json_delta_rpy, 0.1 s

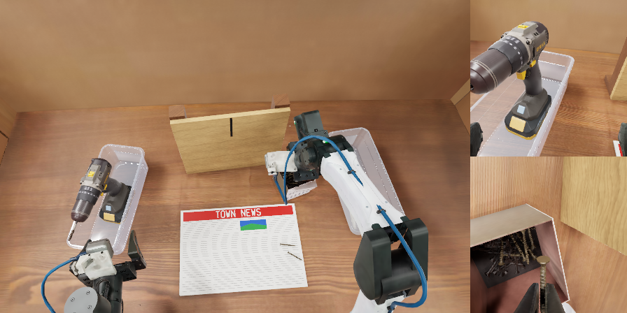R 443 -152 133, 34 12 -93, 93 9 35, 5. L 224 303 209, 96 17 -24, 18 -98 2, 95. Camera 45 21 933, 47 -1 -88, -3 -100 -1

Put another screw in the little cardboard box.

{"right": {"position": {"x": -2.3, "y": 0.8, "z": -15.8}, "rotation": {"roll": -0.3, "pitch": 2.0, "yaw": -0.1}, "grip": 0.00}}
